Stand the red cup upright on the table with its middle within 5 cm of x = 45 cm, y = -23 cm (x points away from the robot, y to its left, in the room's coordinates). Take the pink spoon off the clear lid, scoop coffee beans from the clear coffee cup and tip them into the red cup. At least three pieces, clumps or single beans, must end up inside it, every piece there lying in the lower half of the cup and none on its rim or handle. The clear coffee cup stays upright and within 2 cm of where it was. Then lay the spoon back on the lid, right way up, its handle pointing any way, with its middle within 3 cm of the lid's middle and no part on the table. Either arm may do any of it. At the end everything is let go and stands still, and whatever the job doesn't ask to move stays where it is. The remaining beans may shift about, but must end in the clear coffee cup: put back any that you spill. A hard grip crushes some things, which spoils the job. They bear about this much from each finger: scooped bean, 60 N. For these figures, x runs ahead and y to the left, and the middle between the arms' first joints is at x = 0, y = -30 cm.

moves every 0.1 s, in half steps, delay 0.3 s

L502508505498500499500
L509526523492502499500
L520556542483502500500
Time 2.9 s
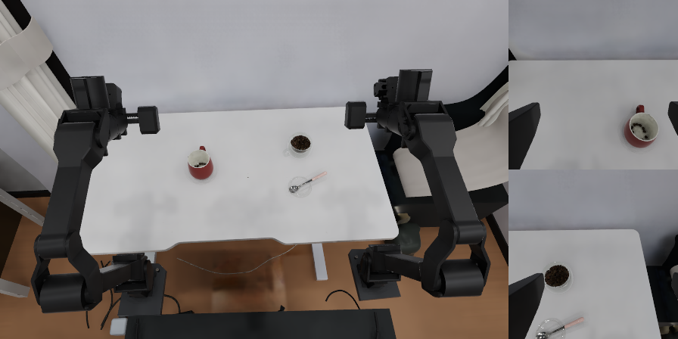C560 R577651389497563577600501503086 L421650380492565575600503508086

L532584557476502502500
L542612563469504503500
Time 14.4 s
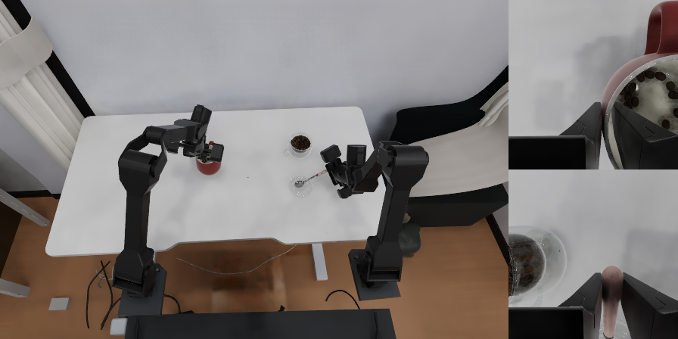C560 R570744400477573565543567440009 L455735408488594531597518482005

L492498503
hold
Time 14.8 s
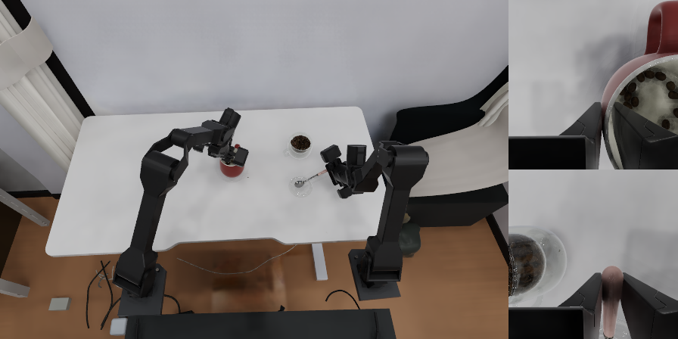C560 R570744400477573565543567440009 L472738409492595532594518470005

hold
L502502501
L502506501
L498512499
L499514502
L498516499
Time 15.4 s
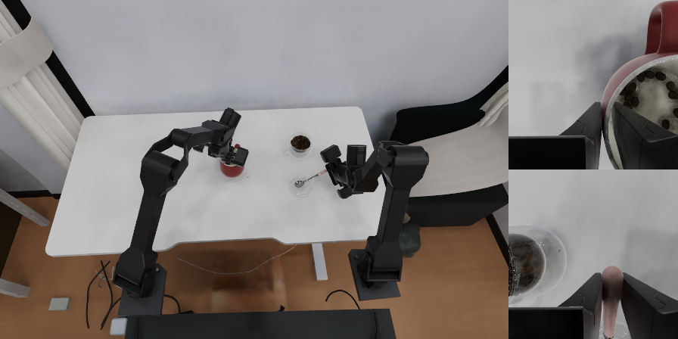C560 R570744400477573565543567440009 L472738409492594532594518471005

L500516500
L500510500
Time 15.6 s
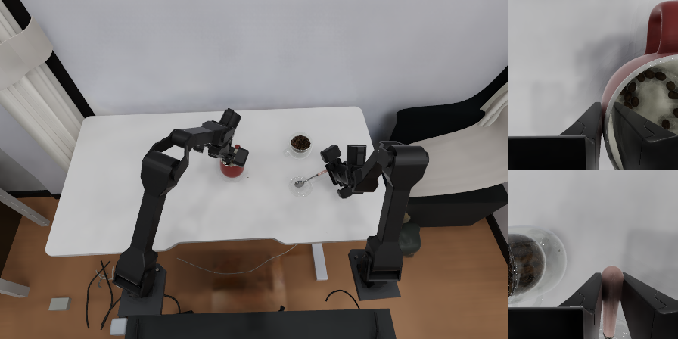C560 R570744400477573565543567440009 L472739409492594532594518471005

L499508502
L498504499
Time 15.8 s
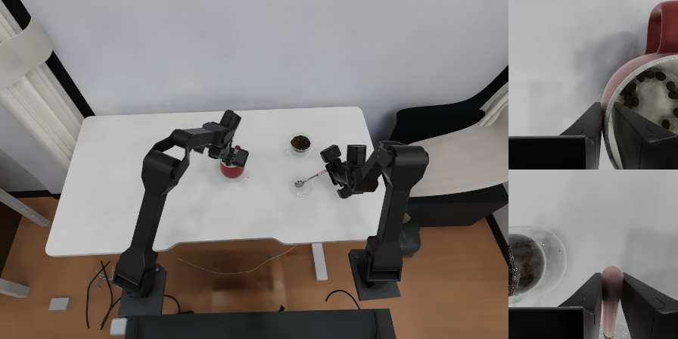C560 R570744400477573565543567440009 L472740409492594532594518471005

hold
L501504498500502500531
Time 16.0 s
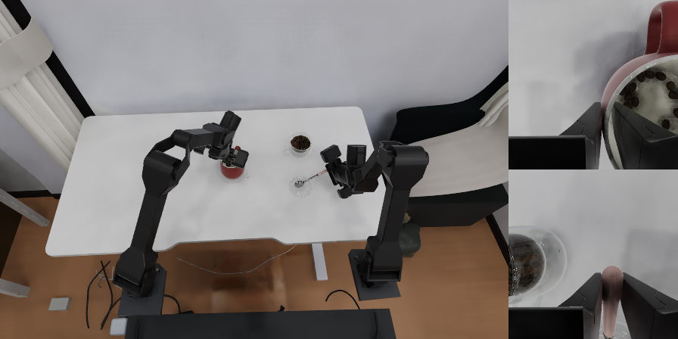C560 R570744400477573565543567440009 L472741409492594532594518471005

L499506497500500500531
L500502500500500500525
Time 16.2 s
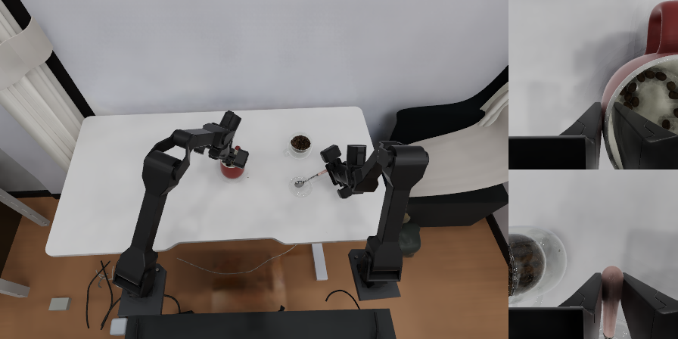C560 R570744400477573565543567440009 L472741409492594532594518471005

hold
hold
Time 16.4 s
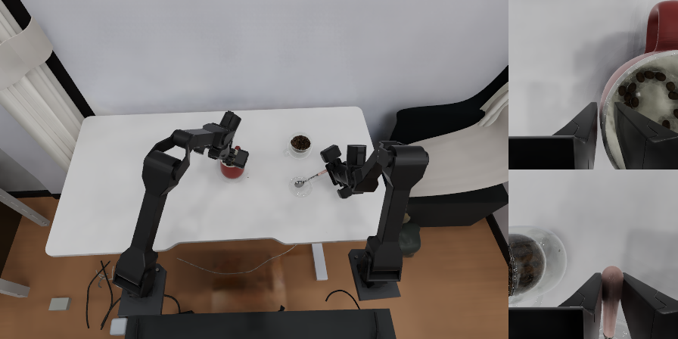C560 R570744400477573565543567440009 L472741409492594533594518471021

hold
hold
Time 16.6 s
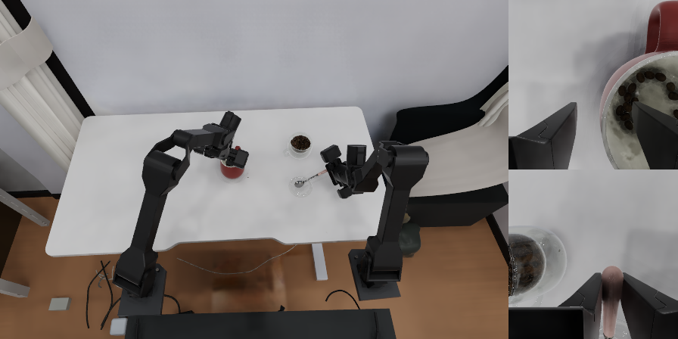C560 R570744400477573565543567440009 L472741409492594533594518471036

hold
L500492496
L501482492
L503460486501502498506
L503442486503502499506
